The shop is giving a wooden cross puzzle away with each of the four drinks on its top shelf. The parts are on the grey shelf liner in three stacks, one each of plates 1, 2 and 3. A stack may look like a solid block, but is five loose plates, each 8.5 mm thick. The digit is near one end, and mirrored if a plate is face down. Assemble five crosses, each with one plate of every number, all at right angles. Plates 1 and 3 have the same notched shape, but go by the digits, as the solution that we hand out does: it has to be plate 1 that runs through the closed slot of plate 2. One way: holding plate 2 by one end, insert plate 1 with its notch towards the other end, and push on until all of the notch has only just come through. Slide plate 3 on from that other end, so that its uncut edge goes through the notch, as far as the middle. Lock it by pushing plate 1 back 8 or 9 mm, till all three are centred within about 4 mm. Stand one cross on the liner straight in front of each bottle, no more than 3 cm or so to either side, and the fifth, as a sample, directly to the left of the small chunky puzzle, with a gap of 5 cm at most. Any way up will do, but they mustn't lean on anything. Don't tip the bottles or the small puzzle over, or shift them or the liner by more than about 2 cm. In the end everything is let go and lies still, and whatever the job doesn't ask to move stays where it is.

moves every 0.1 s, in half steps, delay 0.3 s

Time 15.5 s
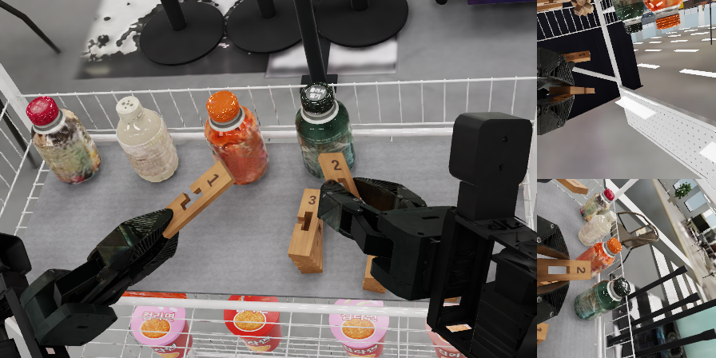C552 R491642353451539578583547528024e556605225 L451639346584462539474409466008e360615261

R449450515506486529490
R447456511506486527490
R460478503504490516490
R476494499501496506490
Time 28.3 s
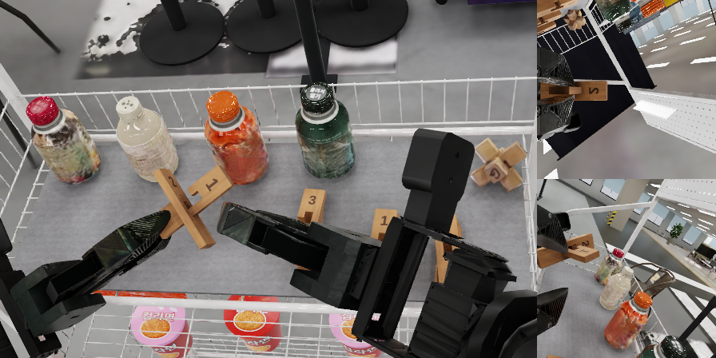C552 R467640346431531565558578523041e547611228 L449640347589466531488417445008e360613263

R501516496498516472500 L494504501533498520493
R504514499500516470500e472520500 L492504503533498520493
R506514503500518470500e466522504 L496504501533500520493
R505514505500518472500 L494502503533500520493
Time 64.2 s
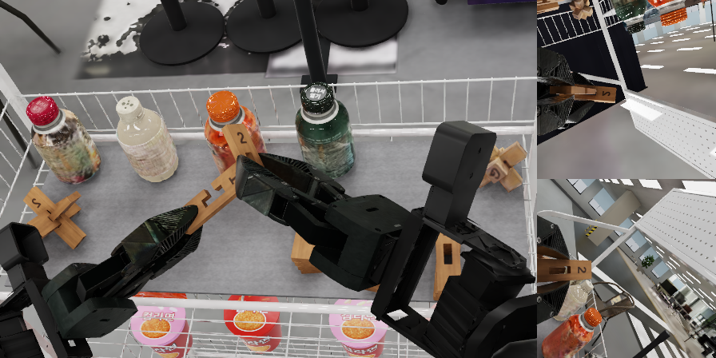C552 R471631355429506570555567550024e546611231 L457640347585463537478410462008e364614264

R494506501477476521490
R492506499477476523490
R492506497485488512490
R494504497
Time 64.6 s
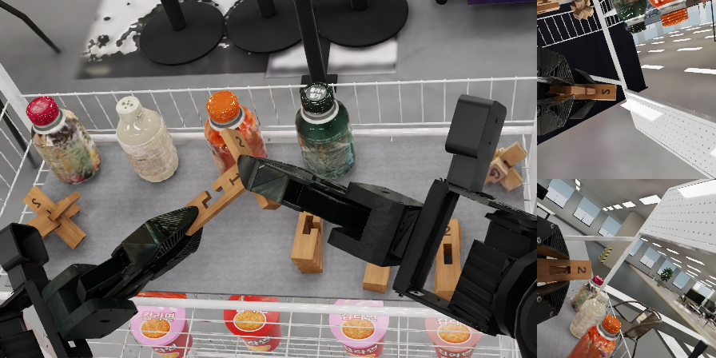C552 R471632355418505558536582544024e546608238 L457640347585463536478410462008e364615264

R491504493
R489504493
R487506494
R487506494
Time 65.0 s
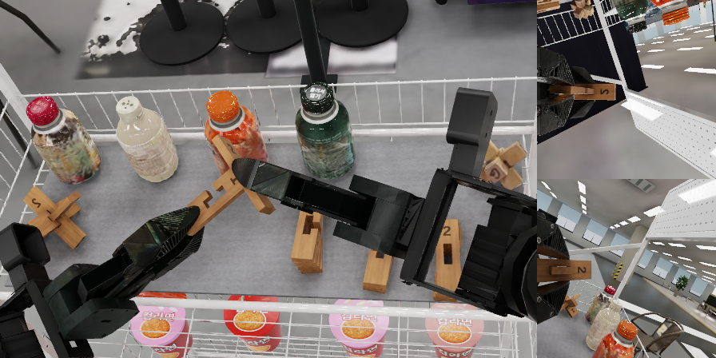C552 R469633354414503551526588539024e544606244 L457640346585463536477410462008e364615264

R485506494
R485508492
R485508492
R485508492
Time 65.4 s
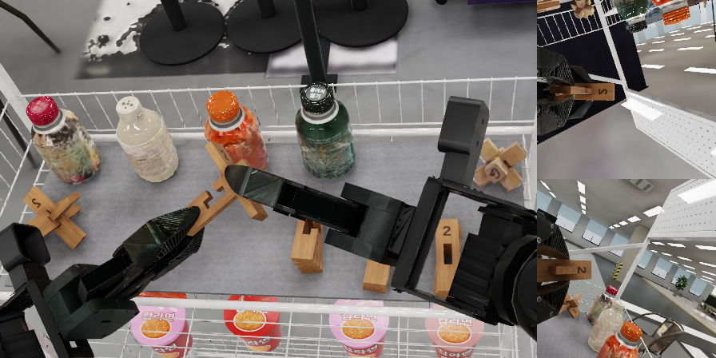C552 R467634353414503551526588539024e544607243 L457640346585463536477410462008e364615264

R485506492
R487506494
R492502497
R496500499
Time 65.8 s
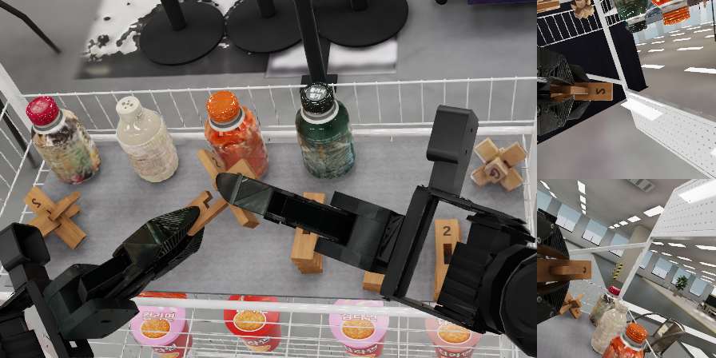C552 R464635352414503551526588539024e543608242 L457640346585463536477410462008e364615264

hold
hold
R498500498500498500518
R498500498500498500518
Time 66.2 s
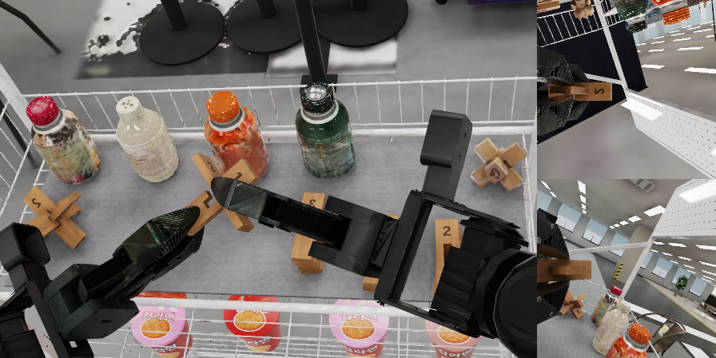C552 R463635351414503551526588539024e543609242 L457640346585463536477410462008e364615264

R500500500500500500516
R502500502500502500508
hold
hold
hold
